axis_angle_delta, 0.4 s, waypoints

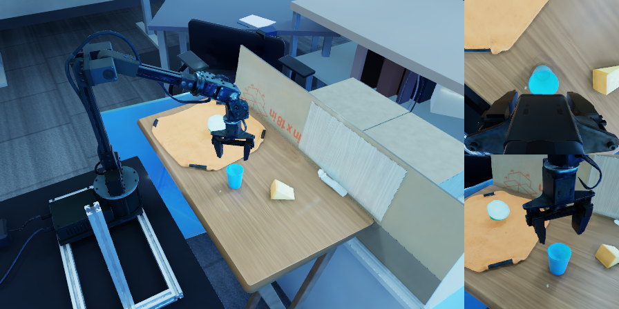R 264 -64 107, 1 -2 -100, 77 -64 3, 56. Camera -55 -646 670, 36 67 -65, 88 -48 0

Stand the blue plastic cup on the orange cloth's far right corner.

position: 0.3 -0.5 -6.2; rotation: 0.14 0.08 0.99 6.1
